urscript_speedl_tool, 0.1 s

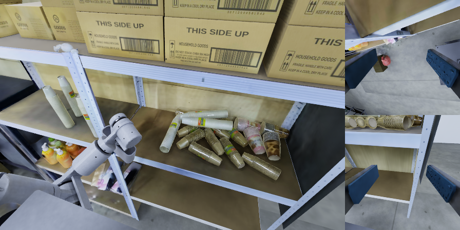R 408 713 126, 14 27 95, 99 0 -14, 77. L -258 653 481, -25 94 23, 77 33 -54, 77. Base. Head 17 39. Camera 684, 0 63 78, 100 0 0

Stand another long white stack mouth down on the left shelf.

speedl(in_tool([0.000, 0.000, 0.000, 0.00, 0.00, 0.00]), a=5) # right
rq_move(48) # right
speedl(in_tool([0.232, 0.101, -0.096, -0.25, 0.29, -0.42]), a=5) # left
rq_move(48) # left
set_base([0.000, 0.000, 0.00])
set_head([0.00, 0.00])
